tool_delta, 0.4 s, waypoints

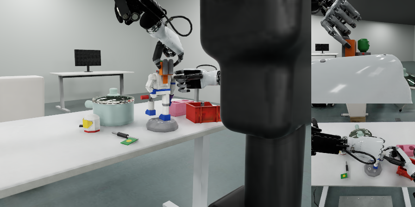R 62 64 907, -84 -33 -44, -46 -1 89, 25, tips -67 134 179, -67 174 195, -65 125 142, -84 131 131, -103 137 119. L 37 24 855, -9 91 40, 91 -9 40, 44, tips 38 107 195, 41 182 210, 46 124 155, 66 127 146, 87 134 139. Camera 254, 0 18 98, 100 0 0

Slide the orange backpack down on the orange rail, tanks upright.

R500500500500500500475t500500500i500500500 L501501504500500500456t500500500i500499500m500500500
